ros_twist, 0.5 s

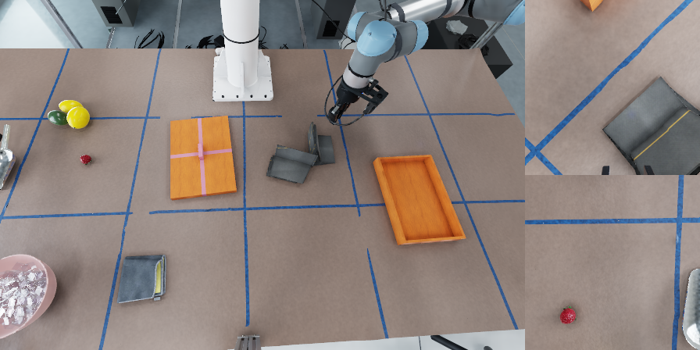R 438 -711 219, -5 12 -99, -2 -99 -12, 88. L 322 321 141, 0 -1 -100, 70 -71 1, 32. Camera 848 4 825, -42 6 -91, 5 100 4

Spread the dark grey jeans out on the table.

right_twist: {linear: {x: 0.000, y: 0.000, z: 0.000}, angular: {x: 0.00, y: 0.00, z: 0.00}}
right_gripper: {position: 0.088}
left_twist: {linear: {x: -0.007, y: 0.003, z: -0.074}, angular: {x: -0.01, y: 0.00, z: 1.03}}
left_gripper: {position: 0.032}
